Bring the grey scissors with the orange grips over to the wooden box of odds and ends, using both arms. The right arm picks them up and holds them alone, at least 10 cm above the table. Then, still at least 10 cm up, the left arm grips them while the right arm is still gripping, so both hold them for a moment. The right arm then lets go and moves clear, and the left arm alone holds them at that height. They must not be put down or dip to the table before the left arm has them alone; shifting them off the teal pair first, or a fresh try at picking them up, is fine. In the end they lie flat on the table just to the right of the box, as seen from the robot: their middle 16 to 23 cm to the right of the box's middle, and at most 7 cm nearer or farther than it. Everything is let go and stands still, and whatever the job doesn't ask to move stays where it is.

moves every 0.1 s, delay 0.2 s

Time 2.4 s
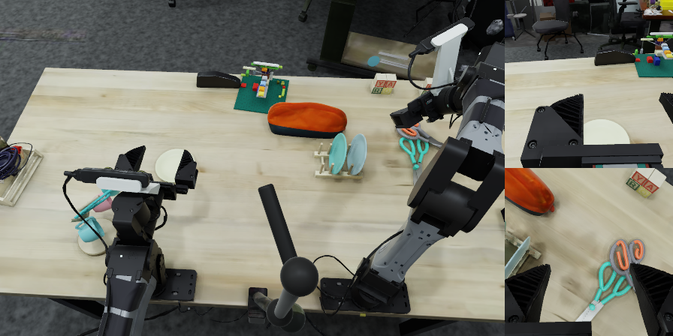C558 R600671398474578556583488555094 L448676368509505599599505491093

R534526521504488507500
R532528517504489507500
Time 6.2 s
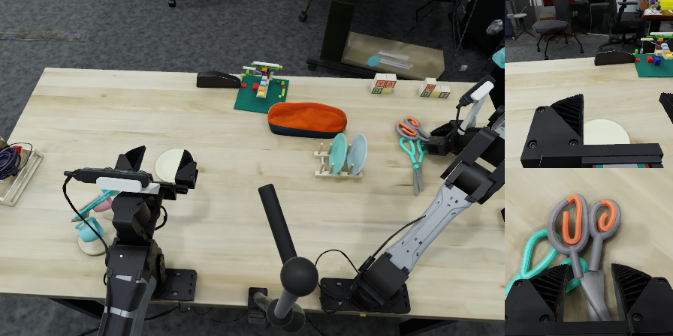C558 R630716407450568553573501568050 L448676368509505599599505491093

R497501495
R498499496
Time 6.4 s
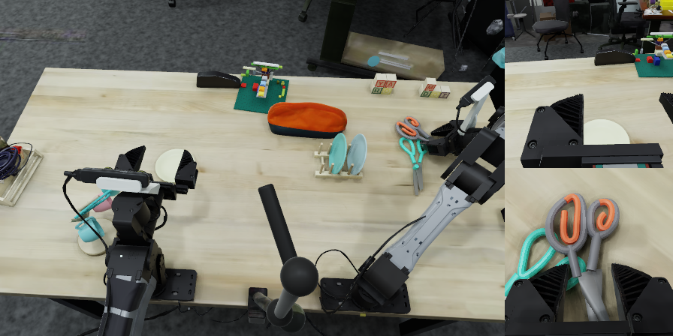C558 R631717407450568554573500568050 L448676368509505599599505491093

R498499496
R498499496
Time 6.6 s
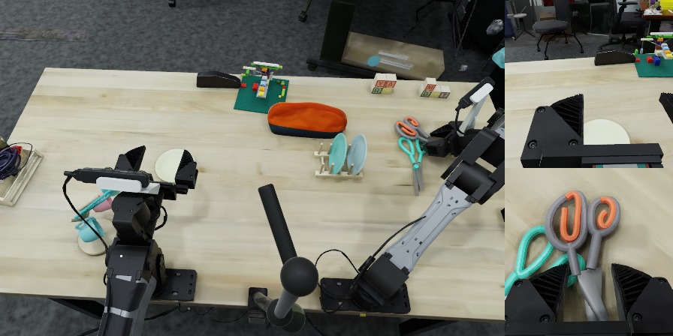C558 R630717407450567554573500568050 L448676368509505599599505491093

R498499496
R498499496
R498499496
R498499496
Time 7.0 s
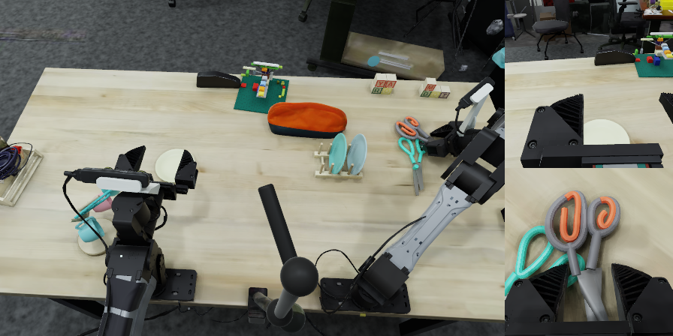C558 R630717407450567554573500568050 L448676368509505599599505491093

R499499497
R500499498
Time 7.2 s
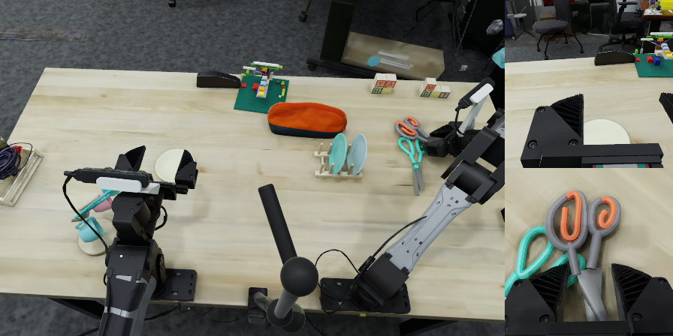C558 R630717407450567554574500568050 L448676368509505599599505491093

hold
hold
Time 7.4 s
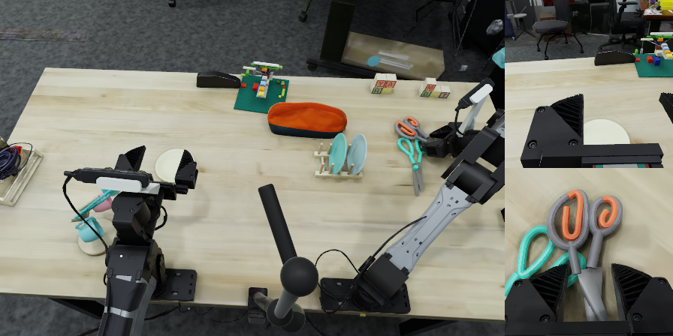C558 R630717406450567554574501567050 L448676368509505599599505491093

hold
hold
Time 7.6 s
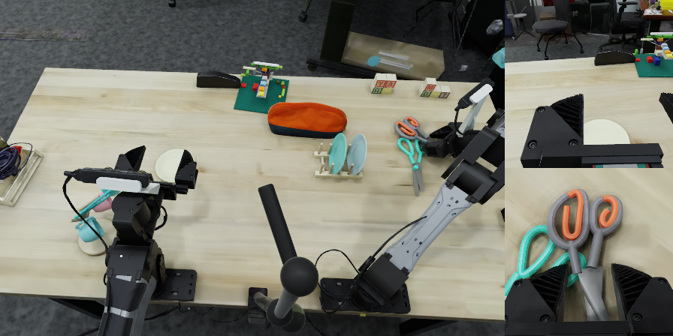C558 R630718406450568554574501567050 L448676368509505599599505491093

hold
hold
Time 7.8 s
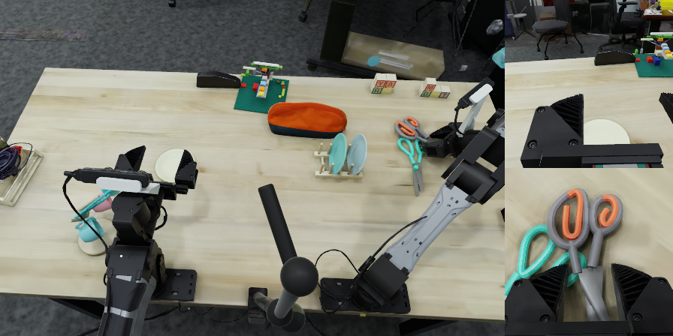C558 R630718406450568554574501567050 L448676368509505599599505491093

R500499500500501500460
R500499500500501500460
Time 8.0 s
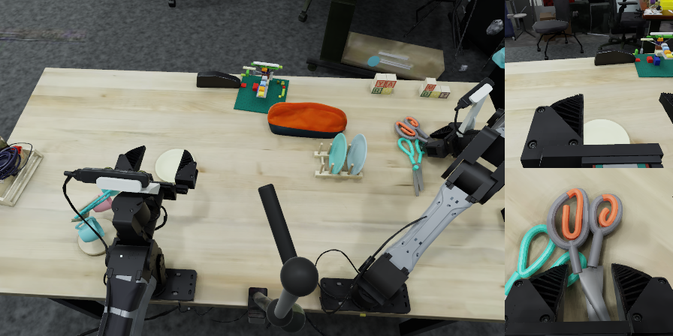C558 R630717406450569553574501567050 L448676368509505599599505491093

R500500501500500500463
R500500501500500500463
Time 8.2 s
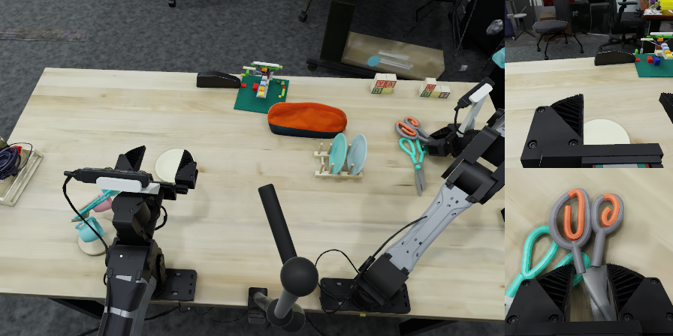C558 R630717406451569553574501567037 L448676368509505599599505491093

R501499501500500500463
hold
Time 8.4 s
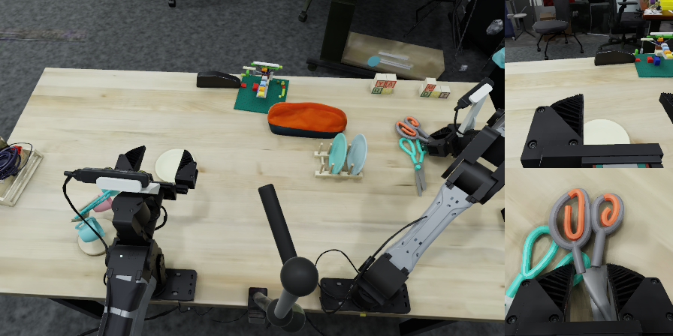C558 R630717406451569553574501567037 L448676368509505599599505491093

hold
R501499502
R501499502
R501499502
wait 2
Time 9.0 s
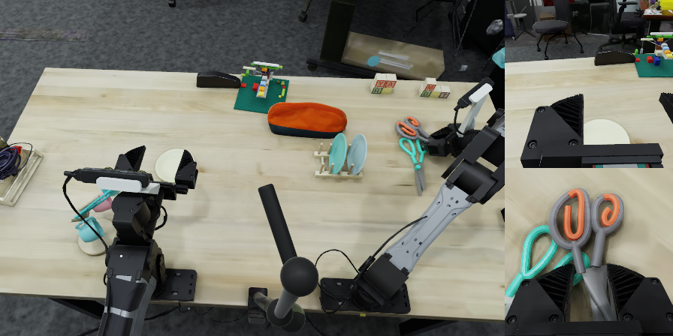C558 R630717406451569553574501567037 L448676368509505599599505491093

hold
hold
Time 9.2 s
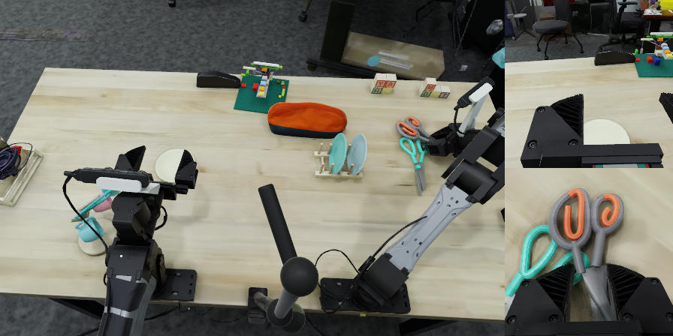C558 R631717406452570553574500567037 L448676368509505599599505491093

hold
R499495501
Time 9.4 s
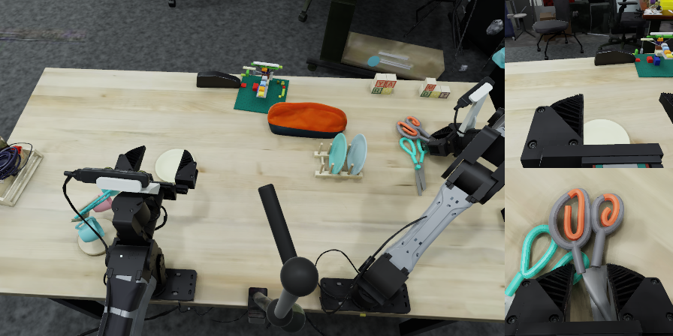C558 R631717406452570553574500567037 L448676368509505599599505491093

R499490500
R499483501
R499477501
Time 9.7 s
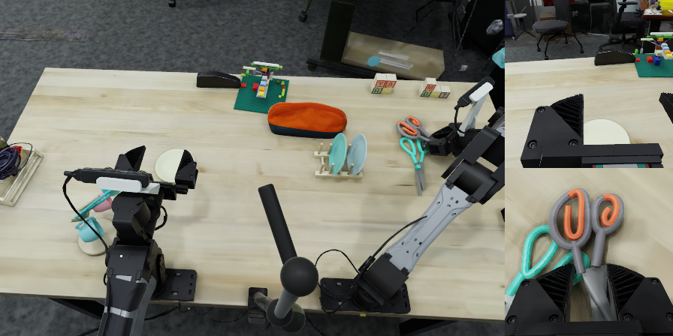C558 R631716406452570553574501567037 L448676368509505599599505491093

R500480503
R501486503
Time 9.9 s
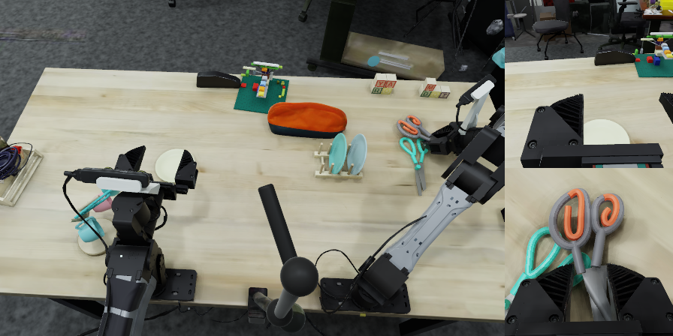C558 R630715405451570552574502567037 L448676368509505599599505491093

R499491502
R499492501
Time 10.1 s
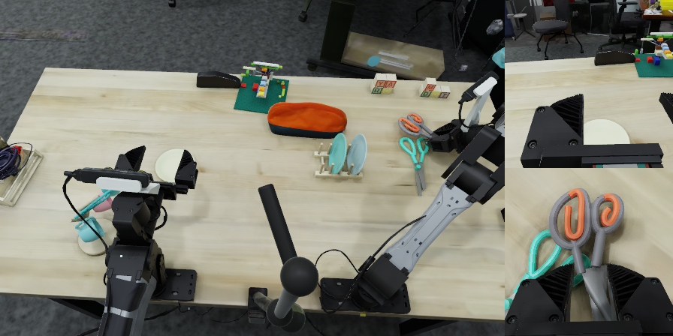C558 R631712406451570552574502567037 L448676368509505599599505491093

R499492501
R499492501
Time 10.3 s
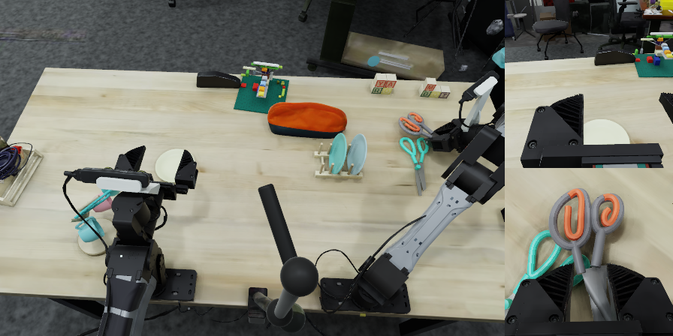C558 R631712406451570553574502567037 L448676368509505599599505491093

R499492502
R499492502
R499492502
R499493502
R499493501
R500494501
R500496501
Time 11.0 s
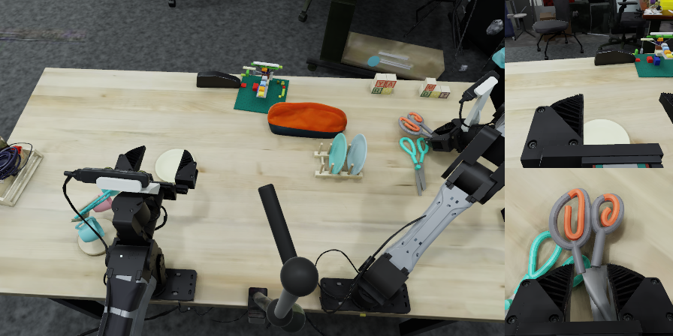C558 R631712406451569553574502567037 L448676368509505599599505491093

hold
hold
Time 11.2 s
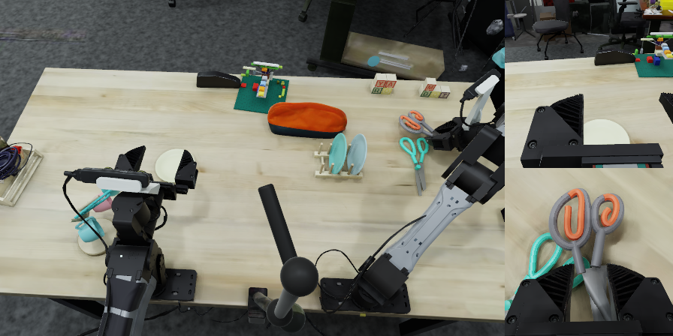C558 R631710406451569554574501567037 L448676368509505599599505491093

hold
hold
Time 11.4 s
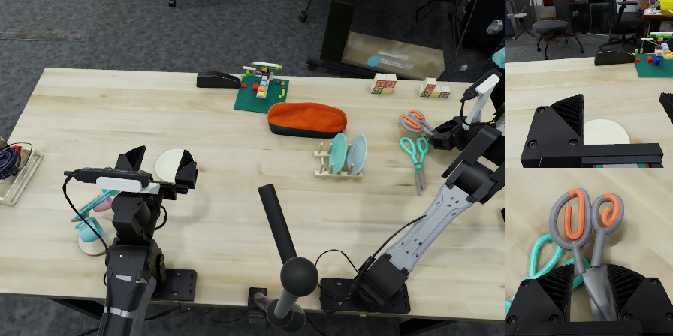C558 R631710406451569554574501567037 L448676368509505599599505491093

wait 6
R500491501501500499490
R499481503501500498490
R493469506501500496490
R488459510501499494490
R481453512500499493490
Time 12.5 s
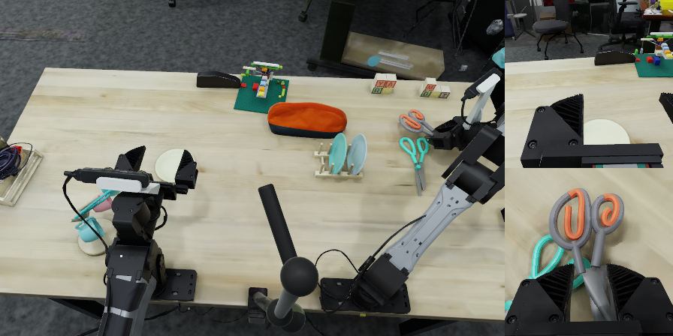C558 R630709406451569553574501567037 L448676368509505599599505491093

R485465510500499494490
R481474507498500494490
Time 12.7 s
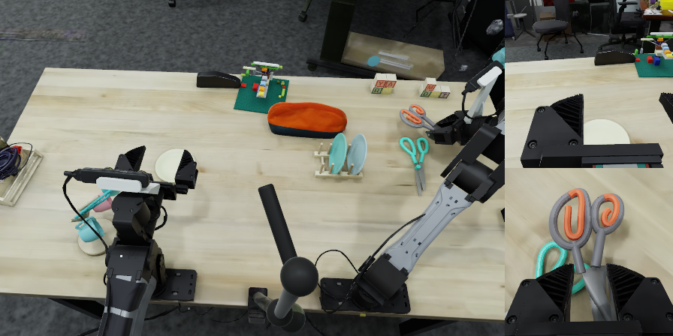C558 R628702407452570553574499567037 L448676368509505599599505491093

R476482504495500494490
R471483502492501494490
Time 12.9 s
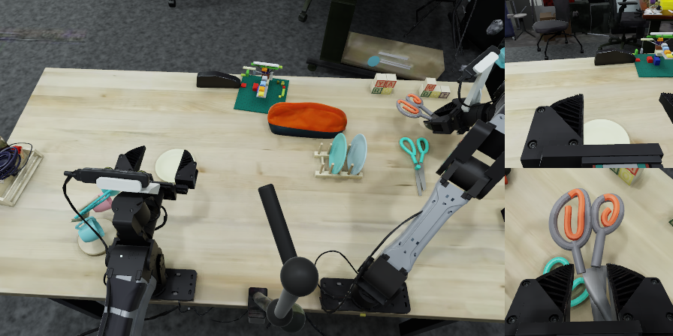C558 R624695410453570554572495569037 L448676368509505599599505491093

R476490500493501496490
R473494498492501497490
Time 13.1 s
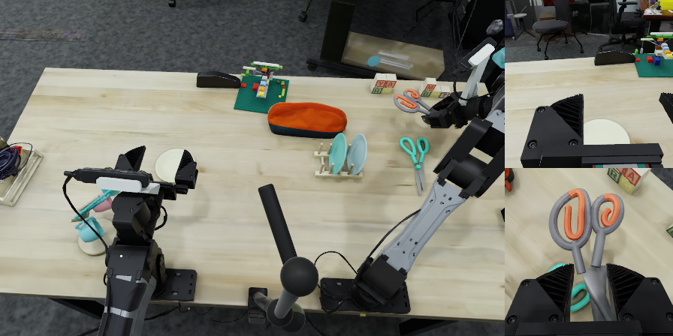C558 R621691412455572553572493569037 L448676368509505599599505491093

R469498496490502497490
R465498495489502495490
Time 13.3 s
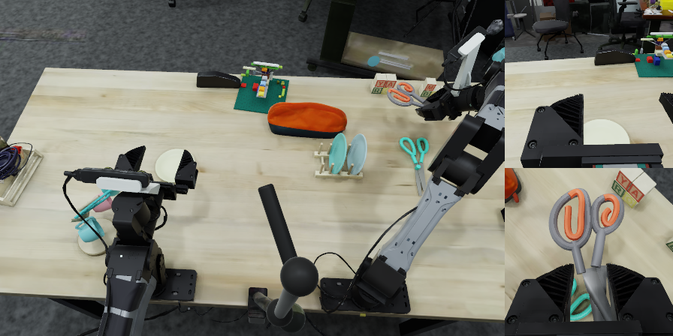C558 R615687414456573552570492571037 L448676368509505599599505491093

R475499495491502496490
R472498494492502495490
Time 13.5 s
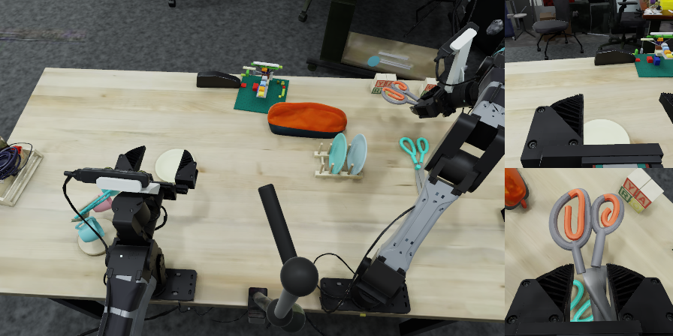C558 R611685414457576549570494571037 L448676368509505599599505491093

R470500492491503495490
R467500491490504494490
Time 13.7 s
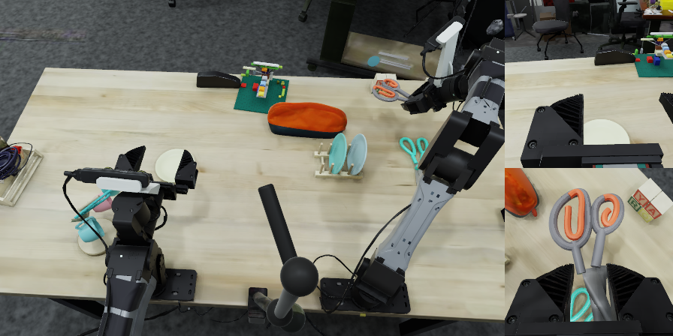C558 R604683415458578547569494572037 L448676368509505599599505491093

R477500495493503494490
R475501494493503494490 L502497500498501499500
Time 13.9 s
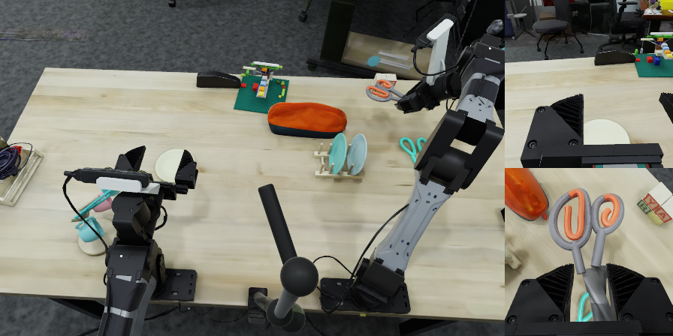C558 R599682414459580544569496572037 L448676368509505599599505491093

R473503492493504493490 L503493501495501499500
R469503489492505492490 L505488501494502499500
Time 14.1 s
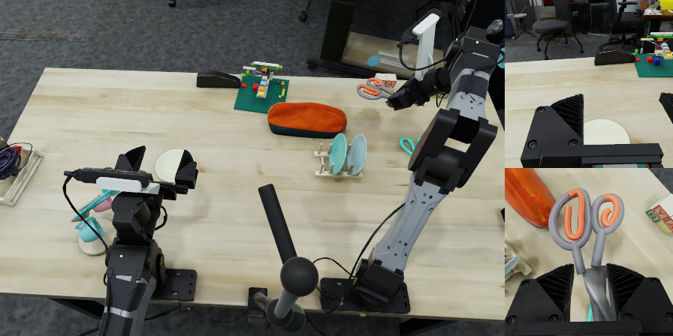C558 R592680414460582542568496573037 L448676368509506599599505491093

R478503492494504493490 L505481500498502499500
R477503490495504493490 L507474501498503498500
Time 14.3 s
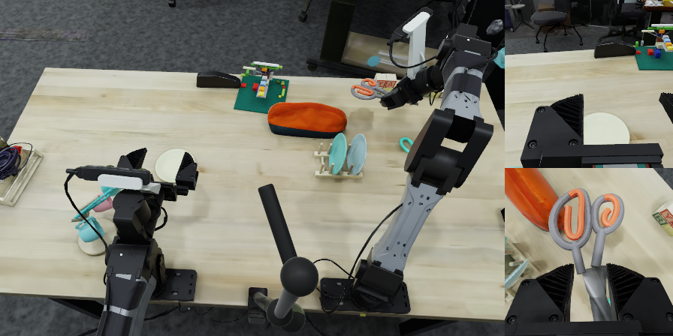C558 R588679413462584540568496573037 L448679368509512599599504490093

R475505488494505492490 L508474503494503497500
R472506485493506490490 L510471505492504497500
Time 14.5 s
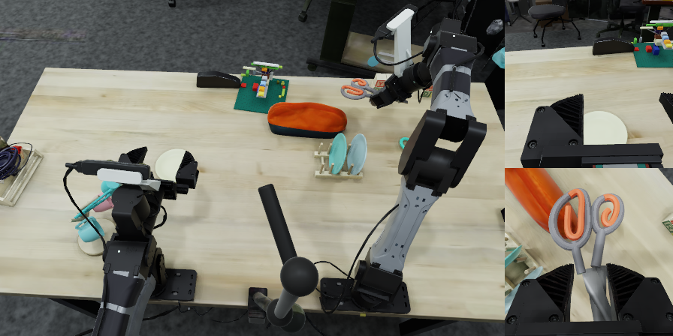C558 R581677413464585538567495574037 L448677368510514599599504489093

R479505490495505492490 L508473504496503497500
R479505488496505492490 L509474506496504497500
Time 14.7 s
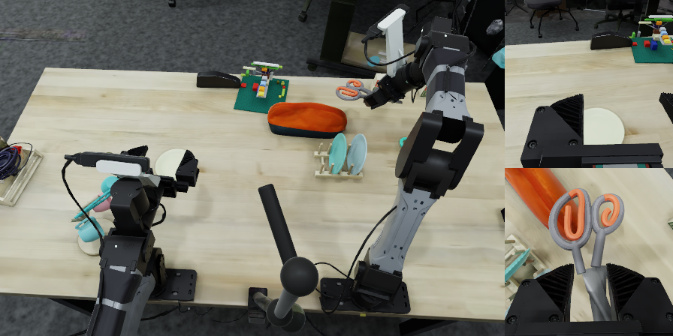C558 R576677411467587537568495573037 L449676368511520597599503488093

R478506485496506491490 L511476508494504497500
R476507481496507489490 L512473511492505497500
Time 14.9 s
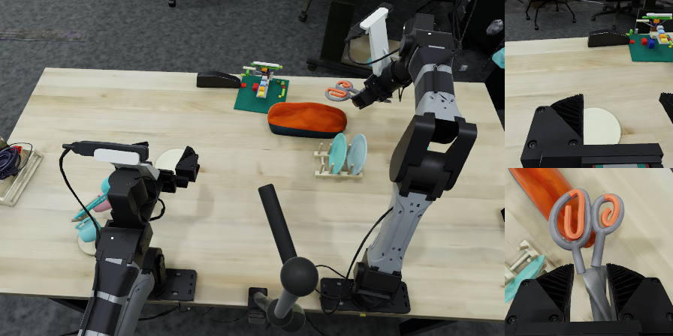C558 R569676410469588536567494574037 L450673368512524596599502487093

R482506486497506491490 L510475508496504498500
R483506485498507491490 L510475509496504497500
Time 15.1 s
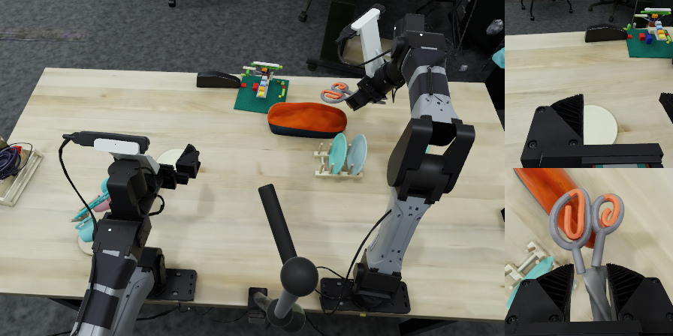C558 R565675408472590535568493573037 L451672369513531594599500486093

R483508483499508490490 L512477511494504497500
R480509479499509489490 L514475515492504497500
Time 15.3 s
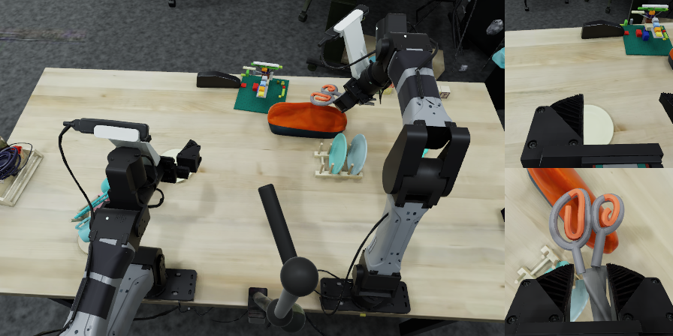C558 R558674405474590534567491573037 L452670370515535593599499485093

R485507484499507491490 L512478511496503497500
R487507483501508491490 L511478512496503497500
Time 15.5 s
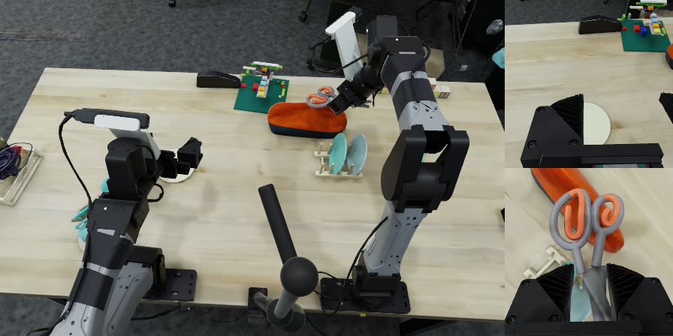C558 R554674403478591535569489572037 L453669372516541590599498484093

R487509481502509490490 L512479514494503497500
R484510476503510488490 L514477519492504497500
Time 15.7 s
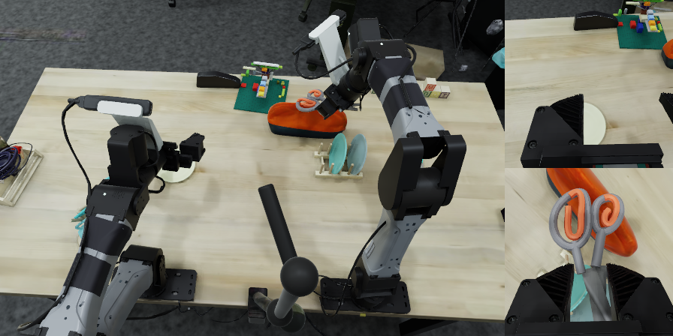C558 R548673400480591536568487572037 L455667373517545588598496482093

R489508483502508490490 L512480514496503497500
R492508483504509491490 L513481514496503497500
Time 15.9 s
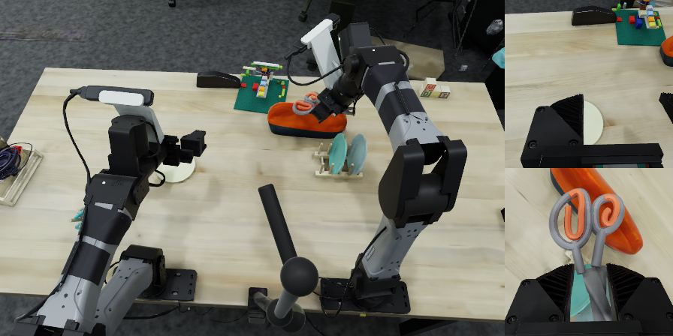C558 R544674396483591537569484570037 L456666375518550585598495482093

R492509481506510491490 L516483515494503497500
R489510474508511490490 L518477521494504497500
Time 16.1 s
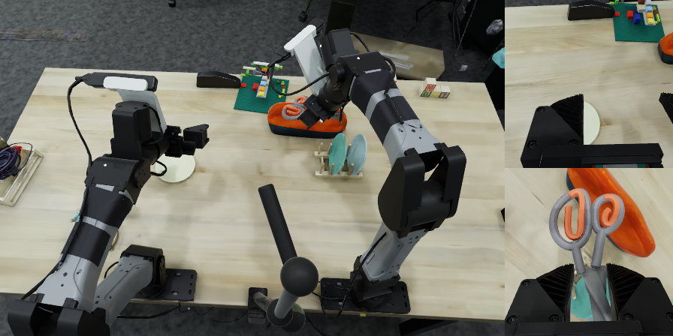C558 R537673393485591539568481570037 L457666377519555581598493481093

R493507482506509491490 L514482516496503497500
R496507482508511492490 L514486516495502497500
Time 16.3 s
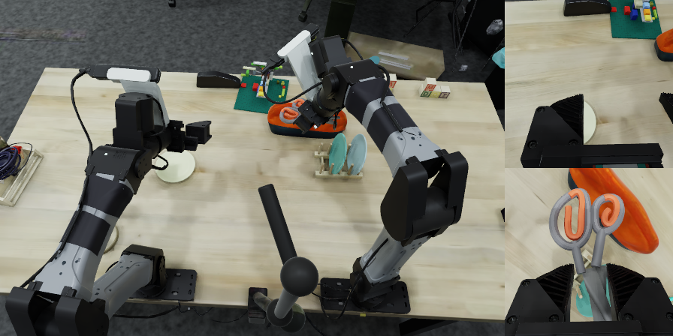C558 R534674389488590542569477568037 L459665379521559578598492480093

R496509481511512493490 L517485516494503497500
R492511473513513493490 L520484522493503496500
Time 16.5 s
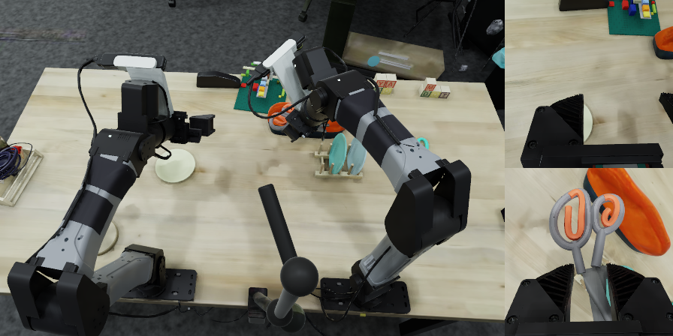C558 R528673385489589545569474568037 L461665381521564574598491480093

R498507482511511494490 L516487516496502497500
R501506485513513496490 L519489517495502497500
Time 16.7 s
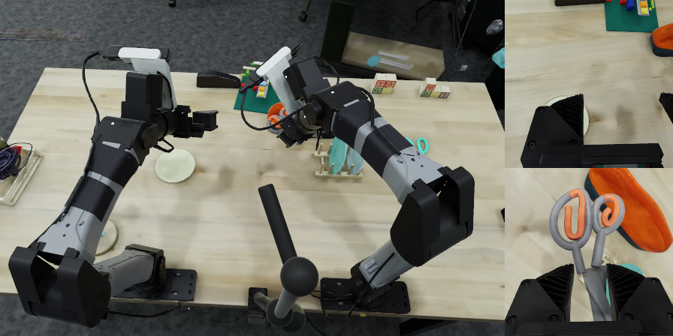C558 R525674380491587549570470565037 L463665383522568570597489480093

R499507483517514497490 L523490519492503497500
R499509481516513497490 L523490522492502497500
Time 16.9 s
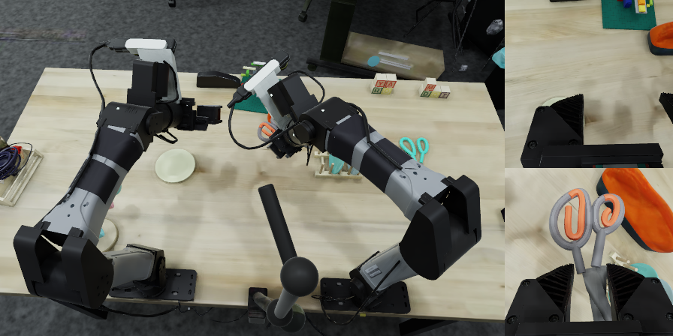C558 R521674376491585552570468564037 L465665385523570567597488479093

R498508480519513500490 L528495523490502497500
R498506482522514504490 L534498523488503497500
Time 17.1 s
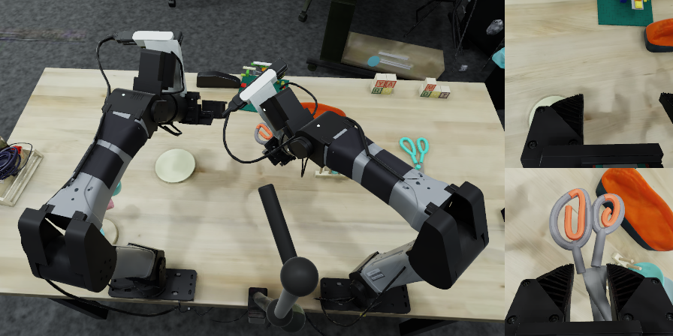C558 R518674373492581558572465559037 L468665387524574563597487479093

R499506483523514506490 L541500523487503497500
R500505487523514507490 L543504520486502497500
